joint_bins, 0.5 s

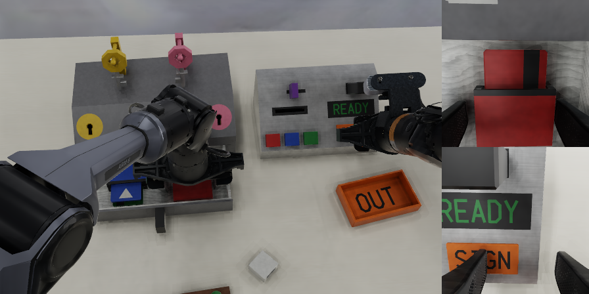R joints 1 114 -58 -53 4 59, 450 -236 52, 61 2 -80, 2 -100 -1, 55. L joints -36 125 -86 6 51 -40, 377 72 26, 13 1 -99, 7 -100 0, 73. Camera -16 37 729, 55 -2 -84, -4 -100 0

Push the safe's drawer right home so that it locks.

132 98 140 203 145 53 137 127 116 126 130 142 125 187
